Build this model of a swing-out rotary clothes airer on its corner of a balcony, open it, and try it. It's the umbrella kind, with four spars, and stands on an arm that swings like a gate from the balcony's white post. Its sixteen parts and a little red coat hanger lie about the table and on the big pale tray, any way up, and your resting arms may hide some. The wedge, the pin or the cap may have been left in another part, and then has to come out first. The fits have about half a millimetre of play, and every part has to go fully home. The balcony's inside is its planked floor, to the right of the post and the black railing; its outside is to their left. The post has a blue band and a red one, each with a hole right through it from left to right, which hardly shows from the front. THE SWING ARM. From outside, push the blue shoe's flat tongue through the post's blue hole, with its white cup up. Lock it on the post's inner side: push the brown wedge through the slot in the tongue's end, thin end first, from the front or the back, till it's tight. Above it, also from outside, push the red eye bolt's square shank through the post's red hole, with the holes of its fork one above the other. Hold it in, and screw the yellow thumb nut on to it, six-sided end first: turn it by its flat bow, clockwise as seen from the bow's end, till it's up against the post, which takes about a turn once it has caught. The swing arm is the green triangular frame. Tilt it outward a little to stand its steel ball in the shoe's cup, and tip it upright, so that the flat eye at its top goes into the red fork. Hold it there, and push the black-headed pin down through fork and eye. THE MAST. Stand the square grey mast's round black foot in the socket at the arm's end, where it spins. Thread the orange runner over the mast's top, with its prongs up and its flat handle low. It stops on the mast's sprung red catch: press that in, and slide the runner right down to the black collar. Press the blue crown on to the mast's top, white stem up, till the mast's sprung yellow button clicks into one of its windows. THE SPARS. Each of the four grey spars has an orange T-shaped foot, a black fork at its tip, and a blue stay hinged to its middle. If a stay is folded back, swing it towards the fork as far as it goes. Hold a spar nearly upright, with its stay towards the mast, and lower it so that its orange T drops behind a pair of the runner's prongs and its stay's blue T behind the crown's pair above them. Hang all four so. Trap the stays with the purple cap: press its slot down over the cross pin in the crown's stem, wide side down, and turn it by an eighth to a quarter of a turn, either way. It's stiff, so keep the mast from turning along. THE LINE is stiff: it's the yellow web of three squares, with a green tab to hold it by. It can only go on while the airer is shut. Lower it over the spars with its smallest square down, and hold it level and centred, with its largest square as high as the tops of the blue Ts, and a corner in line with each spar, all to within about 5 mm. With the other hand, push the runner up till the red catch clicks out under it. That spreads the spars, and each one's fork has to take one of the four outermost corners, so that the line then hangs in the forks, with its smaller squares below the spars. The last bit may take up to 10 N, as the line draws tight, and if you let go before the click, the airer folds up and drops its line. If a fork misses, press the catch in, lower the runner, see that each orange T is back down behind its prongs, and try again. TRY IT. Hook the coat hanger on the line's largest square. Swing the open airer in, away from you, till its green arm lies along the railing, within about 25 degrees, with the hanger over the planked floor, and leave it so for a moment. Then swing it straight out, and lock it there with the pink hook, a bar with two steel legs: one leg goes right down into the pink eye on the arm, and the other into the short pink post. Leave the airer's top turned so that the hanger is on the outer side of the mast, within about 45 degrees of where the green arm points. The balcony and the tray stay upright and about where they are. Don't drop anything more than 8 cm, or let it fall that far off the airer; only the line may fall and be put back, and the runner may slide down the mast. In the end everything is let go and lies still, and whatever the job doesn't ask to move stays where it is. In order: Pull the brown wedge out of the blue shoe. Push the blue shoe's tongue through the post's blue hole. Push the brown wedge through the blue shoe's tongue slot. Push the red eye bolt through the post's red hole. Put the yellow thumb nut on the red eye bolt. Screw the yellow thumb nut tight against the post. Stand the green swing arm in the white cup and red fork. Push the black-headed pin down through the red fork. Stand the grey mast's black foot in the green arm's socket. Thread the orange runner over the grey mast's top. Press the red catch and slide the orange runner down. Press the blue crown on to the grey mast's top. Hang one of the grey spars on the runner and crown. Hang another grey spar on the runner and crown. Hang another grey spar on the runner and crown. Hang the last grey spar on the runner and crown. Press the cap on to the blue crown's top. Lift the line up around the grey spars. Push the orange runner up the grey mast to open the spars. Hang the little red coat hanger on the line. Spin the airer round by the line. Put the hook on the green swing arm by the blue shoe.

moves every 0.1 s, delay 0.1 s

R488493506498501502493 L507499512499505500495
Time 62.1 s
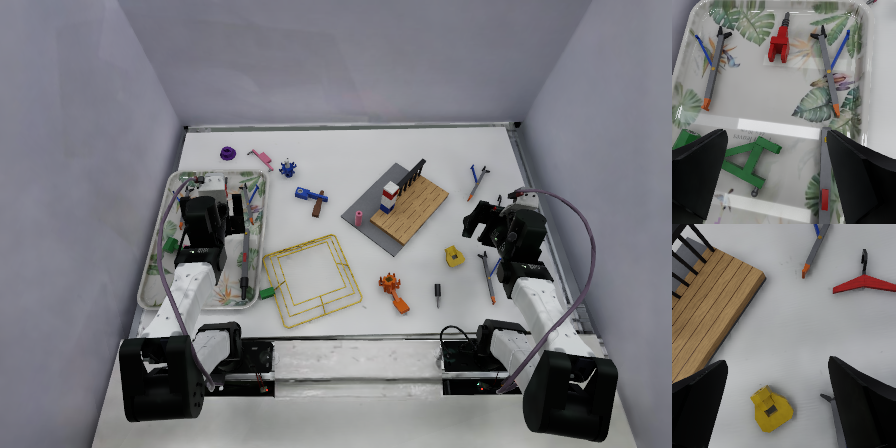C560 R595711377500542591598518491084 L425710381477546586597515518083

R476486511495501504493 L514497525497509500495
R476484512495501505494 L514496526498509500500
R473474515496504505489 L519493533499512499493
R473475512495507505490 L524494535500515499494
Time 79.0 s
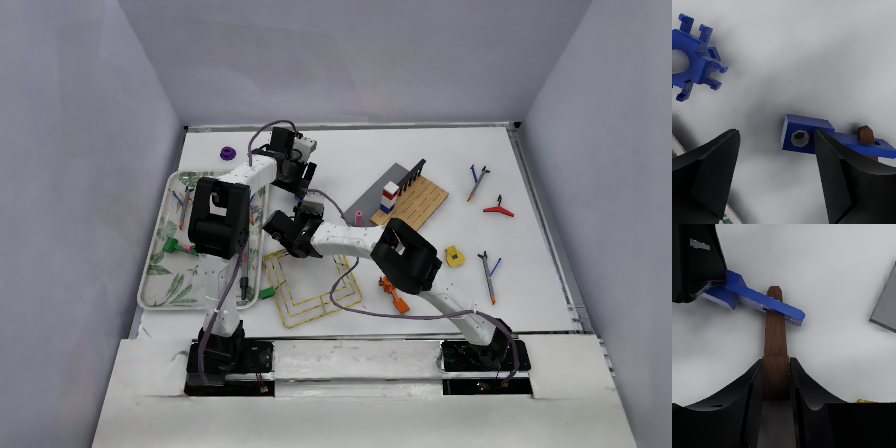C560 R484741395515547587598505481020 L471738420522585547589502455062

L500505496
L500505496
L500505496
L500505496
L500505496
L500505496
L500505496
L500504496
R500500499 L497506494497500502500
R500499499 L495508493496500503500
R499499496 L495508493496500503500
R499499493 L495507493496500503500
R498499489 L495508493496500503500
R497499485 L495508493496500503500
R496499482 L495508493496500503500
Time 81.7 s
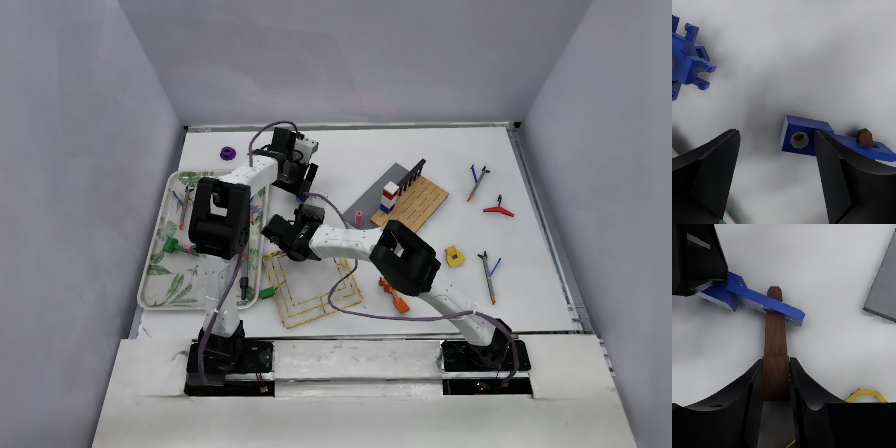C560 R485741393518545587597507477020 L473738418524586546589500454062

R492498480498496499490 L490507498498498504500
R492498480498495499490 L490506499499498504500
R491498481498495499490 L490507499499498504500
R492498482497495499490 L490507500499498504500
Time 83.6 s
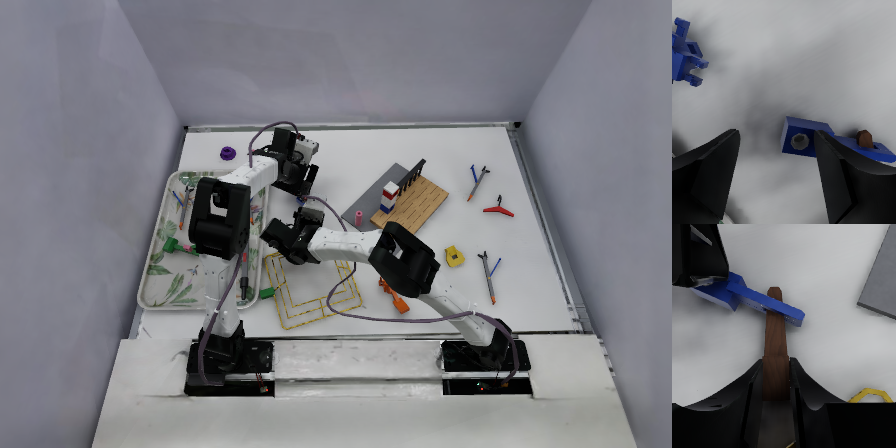C560 R485741391519544588597505477020 L473738417524586545589499454062

R503501513 L499498509
R503501514 L497483509503499501500
R503501515500501503490 L494472508504499500500
R503501515501501503490 L494466508504499500500
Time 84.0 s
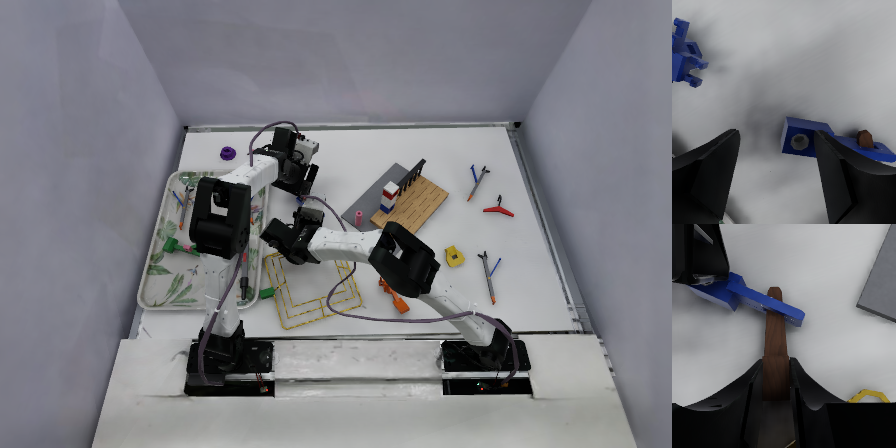C560 R485741392519543588597503478020 L473738417524587544589499454062

R503501516501501503490 L494469506502492500500
R503501516501502503490 L494471505500485499500
R505502515500502503490 L495472508501477498500
R505502515500502503490 L496472510501473497500
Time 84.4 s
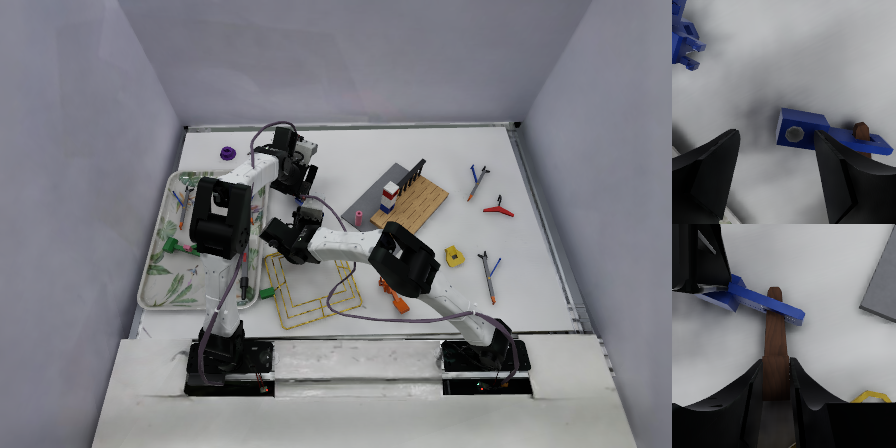C560 R485741392518543588598503478020 L472738415520589540591498459062

R505502515500502503490 L497471511501471497494
R503502513500501503490 L498471512501470496494
R503502510 L498471512501469496494
R501502505 L496472511501469497500
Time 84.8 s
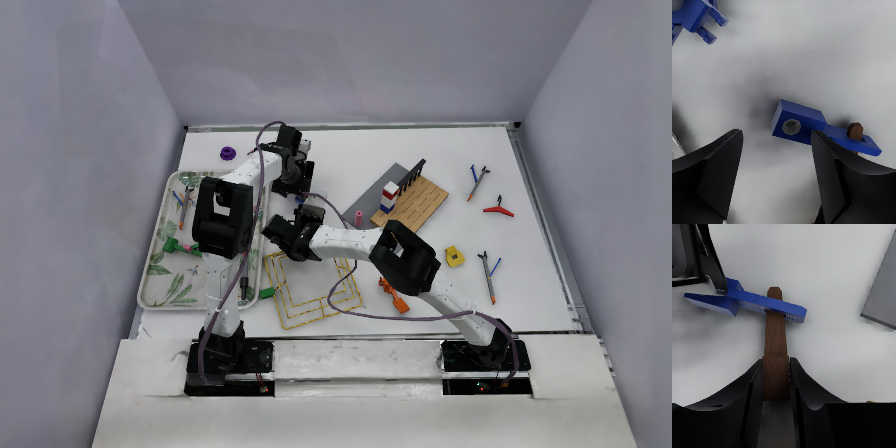C560 R486741395518543588597505477020 L472738413511592538598496483057

L494472511501468497500
R500502498 L493472511501468497500
R500502496 L494472510501468497500
R501502497 L494473510501468498500
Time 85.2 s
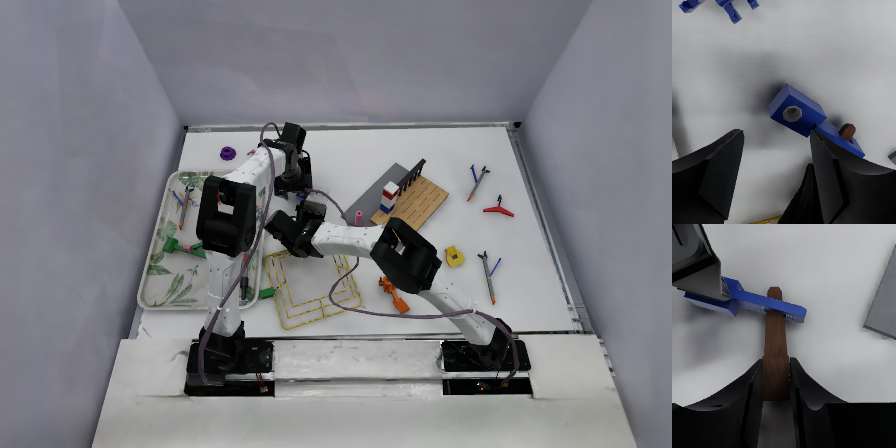C560 R486741397518543588597507477020 L472737413502594534599494510056

R501502497 L496475510501468498495
R500501497 L497477509501468498495
R500501497 L497479508500468498495
R500501497 L497480508500468499500
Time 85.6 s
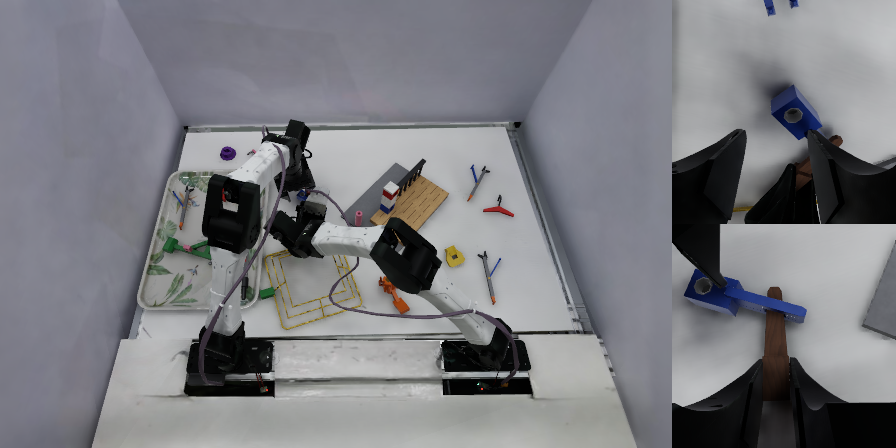C560 R486741396518544588597507477020 L473737412494596529593495537052

R500501498 L498480508500468499500
R500501498 L498480507500468499500
R500501498 L498480506500468499500
R500501498 L498480506499468499500
